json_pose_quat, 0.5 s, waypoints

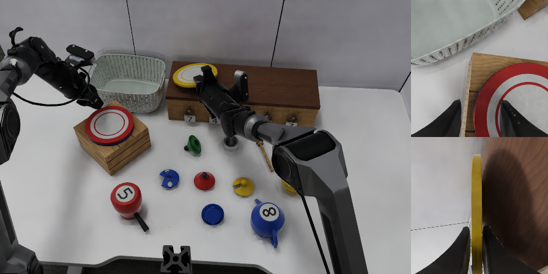R 557 24 135, 83 48 -28, -24 -16 -96, 9. L 464 285 134, 26 -35 -90, -57 -81 15, 31. Camera -205 -59 891, 61 5 -79, 9 -100 0
{"right": {"position": [0.557, 0.024, 0.135], "rotation": [0.515, -0.697, 0.395, -0.305], "gripper": 0.009}, "left": {"position": [0.464, 0.285, 0.134], "rotation": [0.135, 0.934, -0.279, 0.178], "gripper": 0.031}}

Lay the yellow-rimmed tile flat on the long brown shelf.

{"right": {"position": [0.557, 0.025, 0.136], "rotation": [0.518, -0.695, 0.396, -0.302], "gripper": 0.016}, "left": {"rotation": [0.135, 0.934, -0.282, 0.175], "gripper": 0.030}}
